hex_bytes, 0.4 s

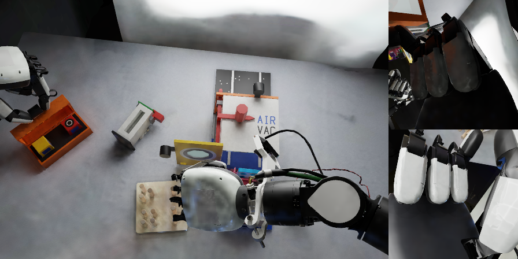R 36 588 136, -2 99 -17, 100 1 -9, 16, tips 47 92 66, 49 50 70, 28 75 5, 41 72 -10, 52 72 -28. L -334 627 322, 52 65 -56, 73 0 68, 22, tips 36 -95 72, 37 -46 74, 22 -73 10, 36 -72 -4, 50 -71 -18. Camera 731, 0 91 41, 100 0 0

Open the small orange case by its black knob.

800800800800800800C738008008008008008008008008008008008008008008007F88087F0800800800CEC800800800800800800800800800800800800800800800
